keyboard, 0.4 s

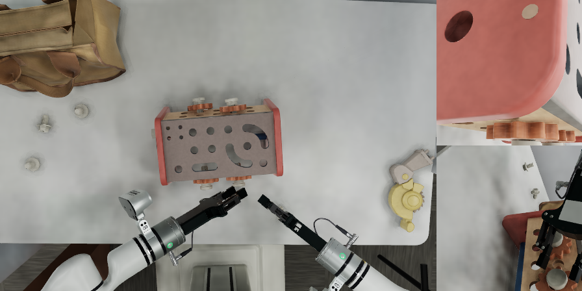R 102 734 -218, -75 41 52, -23 -90 38, 61. L 33 733 -196, 80 48 37, 46 -88 14, 38. Camera 858, 0 99 -13, 100 0 0

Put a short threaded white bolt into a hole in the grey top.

R> d12 f9 s15 k9 e8 j3 L> a42 f2 s22 i2 q2 j7
